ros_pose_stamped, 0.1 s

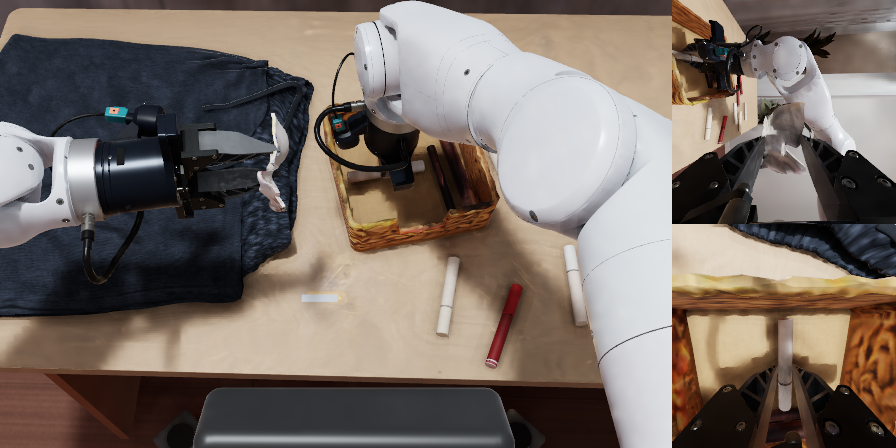R 549 -54 25, 10 2 -99, 98 19 11, 14. L 390 74 270, 13 -99 -9, 1 -9 100, 39. Camera 8 3 851, 48 1 -88, 0 -100 -1
right_pose: {position: {x: 0.5492, y: -0.0536, z: 0.0246}, orientation: {x: 0.636, y: 0.770, z: 0.042, w: 0.033}}
right_gripper: {position: 0.0140}
left_pose: {position: {x: 0.3898, y: 0.0735, z: 0.2703}, orientation: {x: 0.735, y: 0.050, z: 0.046, w: 0.674}}
left_gripper: {position: 0.0385}

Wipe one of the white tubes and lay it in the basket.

right_pose: {position: {x: 0.5492, y: -0.0536, z: 0.0246}, orientation: {x: 0.636, y: 0.770, z: 0.042, w: 0.032}}
right_gripper: {position: 0.0290}
left_pose: {position: {x: 0.3897, y: 0.0734, z: 0.2704}, orientation: {x: 0.735, y: 0.050, z: 0.046, w: 0.675}}
left_gripper: {position: 0.0000}
